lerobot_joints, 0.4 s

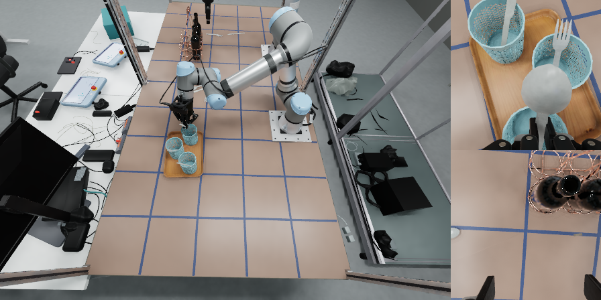R joints 91 -84 85 -95 -93 -4, 556 -245 325, 3 -4 -100, 7 -100 4, 88. L joints -71 -109 -95 -53 106 -55, 636 525 181, 9 31 -95, 96 -26 0, 11. Camera 449 1137 1026, -3 -49 -87, -100 -1 4
{"right_j1.pos": 91.2, "right_j2.pos": -83.6, "right_j3.pos": 84.9, "right_j4.pos": -94.6, "right_j5.pos": -93.2, "right_j6.pos": -3.6, "right_grip.pos": 100, "left_j1.pos": -71.3, "left_j2.pos": -109.3, "left_j3.pos": -95.2, "left_j4.pos": -52.5, "left_j5.pos": 106.0, "left_j6.pos": -54.9, "left_grip.pos": 12}

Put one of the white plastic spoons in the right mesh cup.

{"right_j1.pos": 91.2, "right_j2.pos": -83.6, "right_j3.pos": 84.9, "right_j4.pos": -94.6, "right_j5.pos": -93.2, "right_j6.pos": -3.6, "right_grip.pos": 100, "left_j1.pos": -72.6, "left_j2.pos": -114.7, "left_j3.pos": -101.6, "left_j4.pos": -41.1, "left_j5.pos": 106.3, "left_j6.pos": -56.2, "left_grip.pos": 0}
